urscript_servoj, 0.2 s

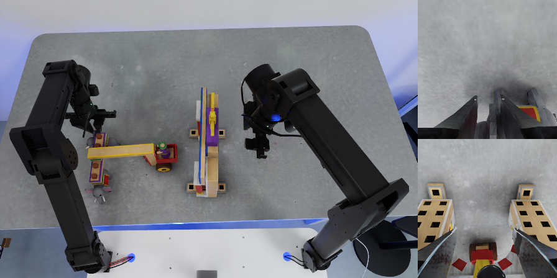R joints 28 101 104 -84 -12 120, 301 -111 197, 1 26 -97, -100 3 0, 52. L joints 10 133 118 -86 -2 7, 396 366 51, -23 0 -97, 2 -100 0, 22. Camera 5 -8 847, 41 0 -91, -1 -100 0
servoj([0.4922, 1.7677, 1.8179, -1.4617, -0.2072, 2.0868]) # right
rq_move(105) # right
servoj([0.1766, 2.3233, 2.0511, -1.5079, -0.0269, 0.1231]) # left
rq_move(192) # left

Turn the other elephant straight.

rq_move(106) # right
servoj([0.1747, 2.3233, 2.0512, -1.5147, -0.0201, 0.1202]) # left
rq_move(185) # left
